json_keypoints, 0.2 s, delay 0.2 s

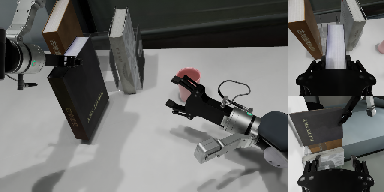R 494 -142 147, 40 89 20, 9 -26 96, 67. L 520 99 230, 72 -10 -68, -14 -99 0, 39. Camera -12 -214 675, 67 19 -71, 12 -98 -15
{"right": {"points": [446.6, -249.7, 122.6, 490.2, -131.1, 105.4, 498.2, -153.6, 188.8]}, "left": {"points": [433.2, 111.4, 311.6, 516.0, 70.1, 229.7, 524.2, 128.4, 229.7]}}

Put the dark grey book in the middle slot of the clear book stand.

{"right": {"points": [446.6, -249.7, 122.6, 490.3, -131.0, 105.7, 498.2, -153.6, 188.7]}, "left": {"points": [434.2, 111.9, 316.6, 520.7, 89.4, 235.9, 523.5, 109.2, 235.9]}}
